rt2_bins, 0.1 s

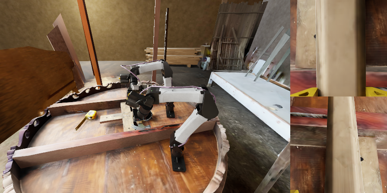R 279 -21 222, -16 76 -63, 93 32 15, 59. L 234 131 185, 29 -46 -84, -93 -33 -14, 31. Camera 149 713 663, 7 -87 -48, -100 -8 0

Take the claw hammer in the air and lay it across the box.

0 127 134 122 128 129 127 92 127 127 128 128 129 127 255
